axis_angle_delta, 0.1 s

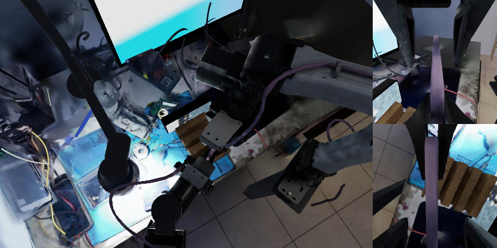R 237 -191 200, -3 25 -97, 100 9 -1, 50. L 230 -135 178, 8 -100 -2, -100 -8 2, 8. Camera 184 12 762, 23 -26 -94, -75 -66 0

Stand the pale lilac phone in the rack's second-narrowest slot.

right position: 0.0 0.0 0.0; rotation: 0.01 -0.23 0.97 0.1; gripper: 0.8
left rotation: 0.17 0.91 0.38 0.1; gripper: 0.0
